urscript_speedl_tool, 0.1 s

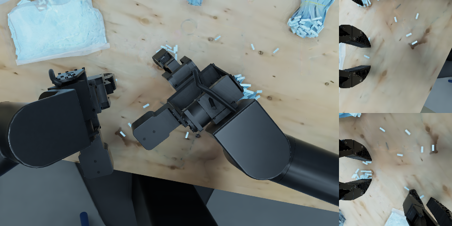R 148 834 -85, -10 99 12, -61 -15 77, 44. L -6 837 -112, 10 99 2, -97 10 -22, 44. Camera 850, 17 96 -21, 98 -18 0

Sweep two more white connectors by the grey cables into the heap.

speedl(in_tool([-0.006, 0.038, -0.007, -0.05, -0.01, -0.08]), a=5) # right
rq_move(151) # right
speedl(in_tool([0.000, 0.000, 0.000, 0.00, 0.00, 0.00]), a=5) # left
rq_move(150) # left
